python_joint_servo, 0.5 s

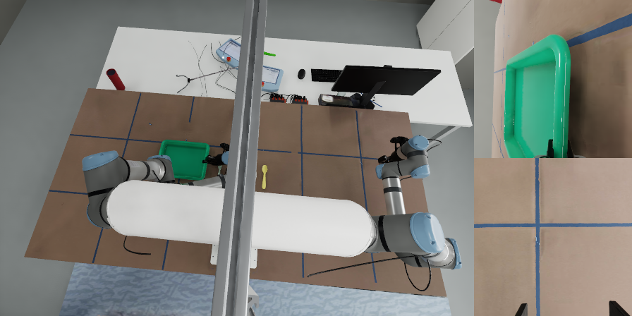R joints 91 -94 93 -87 131 2, 482 -844 208, 4 -6 -100, 1 -100 6, 87. L joints -26 -150 -57 -52 -85 -66, 471 244 29, 1 85 -53, -1 -53 -85, 15. Camera -144 -1 1610, 39 2 -92, 9 -100 1
right.servo_j([1.582, -1.633, 1.619, -1.516, 2.281, 0.031])
right.gripper.move(0.087)
left.servo_j([-0.459, -2.614, -1.001, -0.909, -1.475, -1.147])
left.gripper.move(0.015)

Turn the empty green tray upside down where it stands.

left.servo_j([-0.458, -2.656, -0.981, -0.769, -1.422, -1.168])
left.gripper.move(0.000)
